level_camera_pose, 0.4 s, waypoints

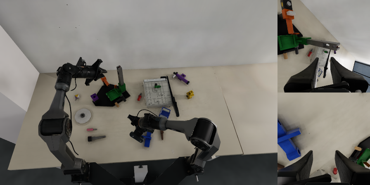R -5 928 350, -24 93 28, -83 -35 44, 44. L -196 724 576, 57 66 49, 55 -75 37, 22. Camera 992, 0 85 53, 100 0 0
R499732338476593528417465544044 L451681394557566549555425537022

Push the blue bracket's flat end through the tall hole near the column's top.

R511741332497598521405490529044 L452672388550567555573433514023
